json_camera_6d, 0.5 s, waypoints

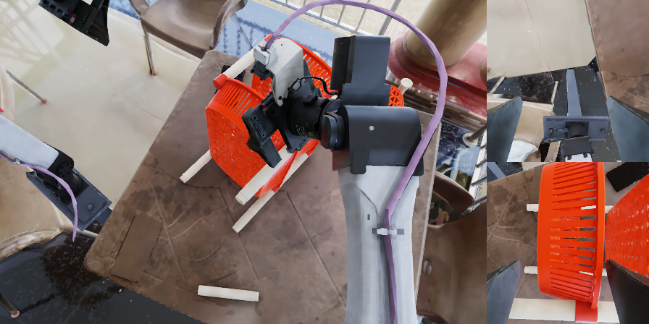R 42 -61 533, -62 -23 75, 65 -68 33, 87. L -315 -276 642, 29 7 95, 79 54 -28, 87. Camera 776, 0 -43 -90
{"right": {"position": [0.042, -0.061, 0.533], "rotation": [-0.437, -0.693, -0.573, 0.649, -0.684, 0.333], "gripper": 0.087}, "left": {"position": [-0.315, -0.276, 0.642], "rotation": [0.534, -0.839, -0.107, 0.793, 0.541, -0.281], "gripper": 0.087}}

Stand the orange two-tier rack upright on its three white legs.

{"right": {"position": [0.025, -0.074, 0.565], "rotation": [-0.462, -0.715, -0.524, 0.682, -0.664, 0.306], "gripper": 0.087}, "left": {"position": [-0.315, -0.276, 0.642], "rotation": [0.534, -0.839, -0.107, 0.793, 0.541, -0.281], "gripper": 0.087}}
